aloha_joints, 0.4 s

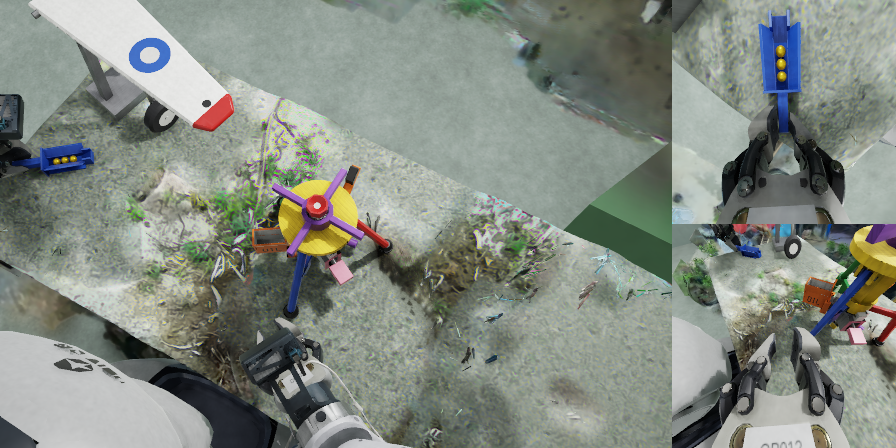R joints -163 42 99 -135 -16 26 -36, 266 -60 105, 46 82 -35, 87 -49 0, 21. L joints 111 -5 -70 -88 46 -39 -2, 316 464 15, 32 -40 -86, -78 -62 0, 12. Camera 176 -213 956, 30 17 -94, 48 -88 0
[1.939, -0.095, -1.222, -1.541, 0.795, -0.680, -0.043, 0.10, -2.846, 0.731, 1.727, -2.349, -0.279, 0.454, -0.628, 0.16]

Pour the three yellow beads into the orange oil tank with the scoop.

[1.937, -0.092, -1.223, -1.541, 0.793, -0.681, -0.039, 0.00, -2.846, 0.731, 1.727, -2.349, -0.279, 0.454, -0.628, 0.17]
